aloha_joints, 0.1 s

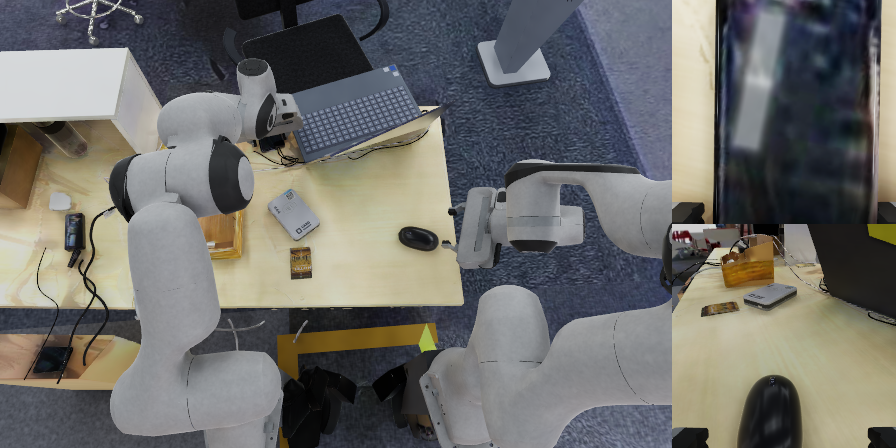R joints 82 -28 -111 -159 57 145 -108, 342 -269 88, 28 78 -56, 94 -35 0, 76. L joints 2 52 -10 -89 13 139 20, 686 174 13, -1 1 -100, 20 -98 -1, 77. Camera -45 35 1057, 40 -3 -92, -8 -100 0
[0.043, 0.904, -0.179, -1.556, 0.230, 2.424, 0.341, 0.99, 1.436, -0.488, -1.939, -2.780, 0.995, 2.536, -1.888, 0.98]

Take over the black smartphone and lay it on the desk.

[0.052, 0.905, -0.190, -1.560, 0.225, 2.445, 0.356, 1.00, 1.436, -0.488, -1.939, -2.780, 0.995, 2.536, -1.888, 1.00]
